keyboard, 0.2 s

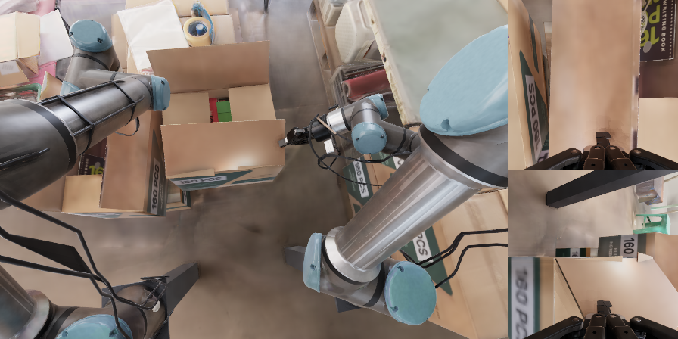R 160 791 306, -77 62 -13, -62 -78 -10, 0. L -377 784 422, -18 98 0, -98 -18 -5, 0. Camera 1156, 8 96 26, 100 -8 0

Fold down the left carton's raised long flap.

R> a3 f7 w7 i1 e1 l2 L> a7 f9 l1
